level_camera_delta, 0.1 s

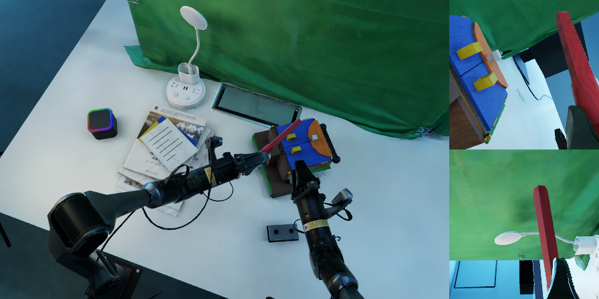R 184 797 312, -18 5 98, 0 100 -5, 45. L 91 788 345, 92 4 39, 20 -90 -38, 16. Camera 1020, 0 91 42, 100 0 0

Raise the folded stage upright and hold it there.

R538520516495510499501 L483512509522503514484
